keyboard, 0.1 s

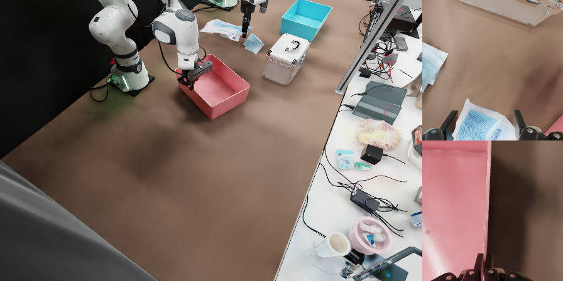R -88 759 832, 0 100 3, -76 2 -65, 5. L 190 680 1168, 3 100 -1, -23 0 -97, 65. Camera 867, 1 82 57, 100 -1 0

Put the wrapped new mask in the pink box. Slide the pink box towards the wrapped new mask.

R> d4 w14 q2 x5 L> x39
